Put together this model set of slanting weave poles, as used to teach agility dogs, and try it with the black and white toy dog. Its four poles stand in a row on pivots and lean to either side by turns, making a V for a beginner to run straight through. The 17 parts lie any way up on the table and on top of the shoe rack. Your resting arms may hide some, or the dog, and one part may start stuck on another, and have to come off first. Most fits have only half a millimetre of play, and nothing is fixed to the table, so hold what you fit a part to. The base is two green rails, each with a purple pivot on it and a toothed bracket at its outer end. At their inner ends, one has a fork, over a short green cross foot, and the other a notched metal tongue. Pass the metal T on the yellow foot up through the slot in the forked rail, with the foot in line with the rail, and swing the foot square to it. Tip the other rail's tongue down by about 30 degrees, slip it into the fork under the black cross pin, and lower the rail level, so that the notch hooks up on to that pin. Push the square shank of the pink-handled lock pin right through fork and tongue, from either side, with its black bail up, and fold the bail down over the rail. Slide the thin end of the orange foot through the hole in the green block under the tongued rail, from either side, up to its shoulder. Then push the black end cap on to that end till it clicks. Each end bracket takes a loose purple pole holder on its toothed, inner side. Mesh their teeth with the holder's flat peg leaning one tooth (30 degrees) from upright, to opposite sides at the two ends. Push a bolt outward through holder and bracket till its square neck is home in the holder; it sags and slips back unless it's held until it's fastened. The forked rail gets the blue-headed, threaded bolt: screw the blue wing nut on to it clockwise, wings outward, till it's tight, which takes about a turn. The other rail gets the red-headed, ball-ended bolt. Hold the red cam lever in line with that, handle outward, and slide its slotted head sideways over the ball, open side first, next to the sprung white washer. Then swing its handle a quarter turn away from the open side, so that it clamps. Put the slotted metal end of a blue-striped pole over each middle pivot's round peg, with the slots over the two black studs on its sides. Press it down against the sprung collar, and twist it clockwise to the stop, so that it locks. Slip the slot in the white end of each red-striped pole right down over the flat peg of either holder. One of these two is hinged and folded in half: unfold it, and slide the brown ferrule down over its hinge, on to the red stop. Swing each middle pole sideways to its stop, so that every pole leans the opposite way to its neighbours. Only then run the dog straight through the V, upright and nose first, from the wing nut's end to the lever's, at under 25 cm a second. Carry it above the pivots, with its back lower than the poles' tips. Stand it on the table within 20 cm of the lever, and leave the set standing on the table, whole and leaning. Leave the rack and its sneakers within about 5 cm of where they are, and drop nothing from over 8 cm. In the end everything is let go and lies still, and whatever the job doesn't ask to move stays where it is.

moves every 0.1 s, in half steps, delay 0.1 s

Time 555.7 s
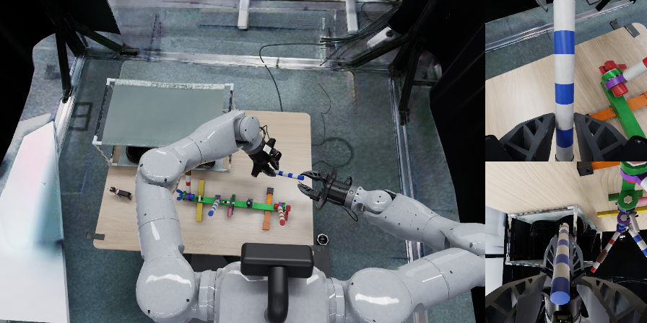C568 R543782348416530545453500412035e626704275 L527796357548584475453501412016e445707322

R499500506
R500498504
R500498504
R500498504
R500498504
R500498504
R500498504
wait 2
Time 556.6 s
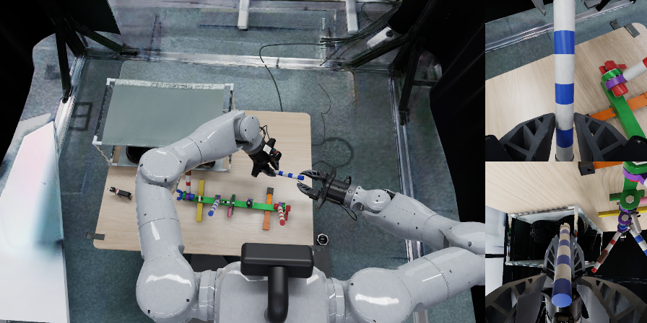C568 R543782348416530545453500412035e626704275 L527796357548584475453501412016e445707322

R499500502500498500471
R500500500500498500471
R500498500500500500483
R500498500500500500491
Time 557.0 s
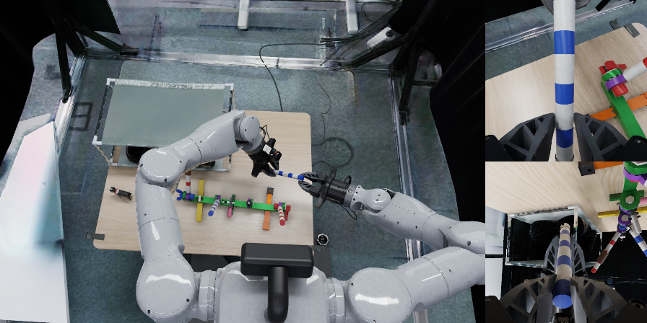C568 R543782348416530544453500412016e626704276 L527796357548584475453501412016e445707322

R500498500500500500491
R500498500500500500491
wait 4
L500502500500500500514
L500502500500500500507
hold
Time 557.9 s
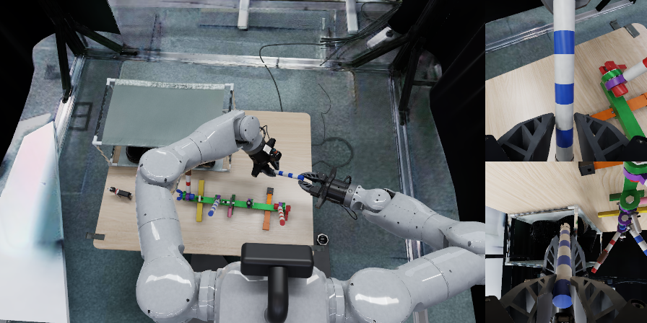C568 R543782348416530544453500412016e626704275 L527796357548584475453501412025e445707322

hold
hold
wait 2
L500500500500500500508
L500500500500500500508
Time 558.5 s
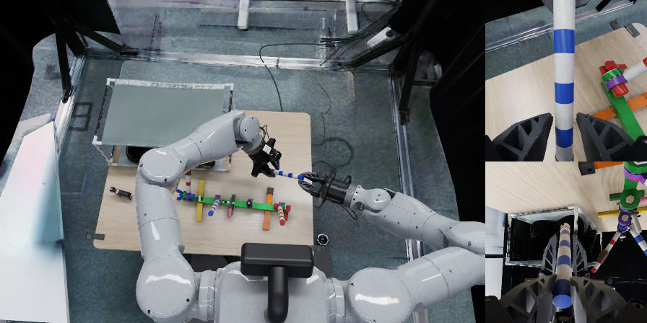C568 R543782348416530544453500412016e626704275 L527796357548584475453501412025e445707322

L500500500500500500506
hold
hold
hold
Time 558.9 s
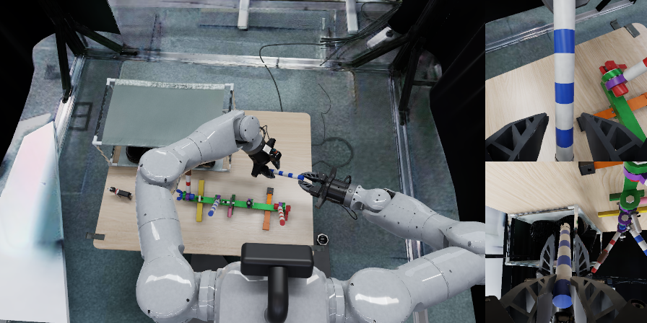C568 R543782348416530544453500412016e626704275 L527796357548584475453501412031e444707322

L497492503
L492486503
L483466510
L475450513
L470442519
L470442518
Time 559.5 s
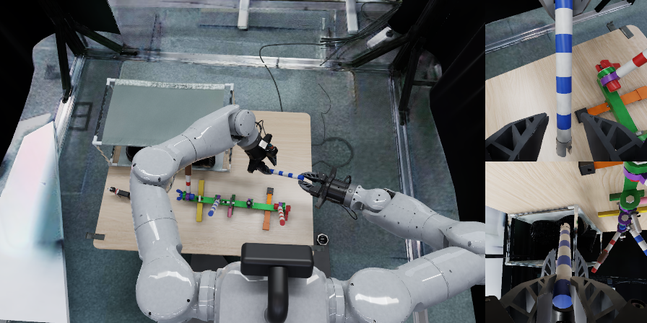C568 R543782348416530544453500412016e626704275 L522788359548584475453500412031e441703322

L484464511
L496484505
hold
hold
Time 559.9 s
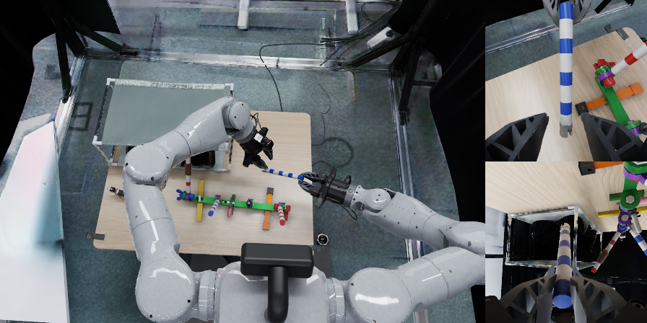C568 R543782348416530544453500412016e626703275 L520784361548584475453501412031e437700321

hold
R489494491505490489490 L477478499
R478486480508478477490 L454458502
R473474477511472470490 L440446509
R471470476514468467490 L441444505
R467468475514466467490 L439444504
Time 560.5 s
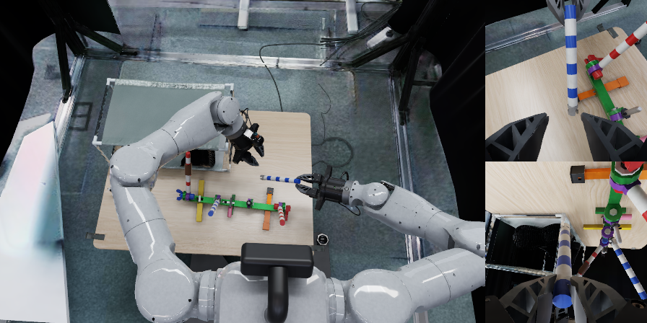C568 R538779343416545530473513405016e627699275 L509775361548584475453500412031e431695319

R465468476513466464490 L441444505
R461464474515464461490 L440442507
R458460471518460460490 L439442506
R456460470518458460490 L439444506
